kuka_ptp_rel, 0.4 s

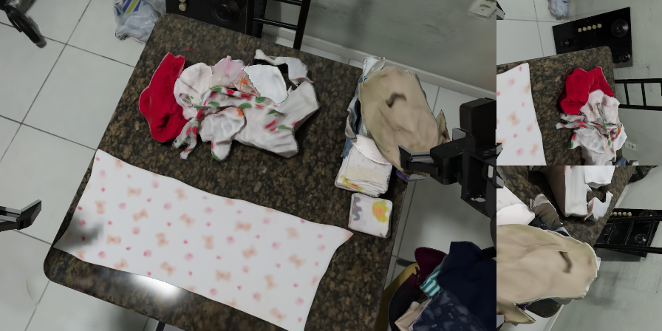R joints -45 -42 27 -100 -43 71 18, 588 -222 223, 56 42 -72, 60 -80 0, 107. L joints 51 25 66 -139 36 49 -45, 260 475 222, 76 -23 -60, -27 -96 2, 107. Camera 219 14 959, 27 9 -96, 32 -95 0

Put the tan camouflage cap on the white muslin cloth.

R: PTP_REL {A1 -1.02, A2 -0.10, A3 2.48, A4 2.34, A5 0.83, A6 -2.92, A7 1.57}
R: GRIP(99.5)
L: PTP_REL {A1 0.11, A2 -0.01, A3 -0.16, A4 -0.05, A5 -0.07, A6 -0.02, A7 0.07}
